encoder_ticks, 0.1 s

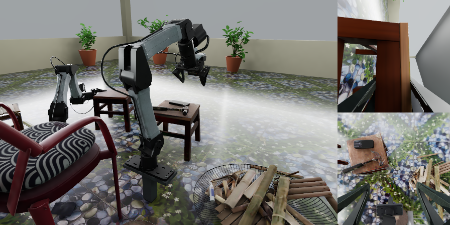R joints -13 77 98 -83 -7 -11, 275 -336 455, 48 1 -88, -1 -100 -2, 98. L joints 39 138 62 75 74 -91, 456 448 225, 81 -58 0, 1 1 100, 48. Camera -529 -705 661, 79 49 -37, 52 -85 0
1895,2921,3159,1100,1973,1925,98,2490,3613,2758,2901,2892,1016,48

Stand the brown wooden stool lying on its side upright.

1895,2921,3159,1100,1973,1925,98,2488,3621,2755,2898,2929,1006,3
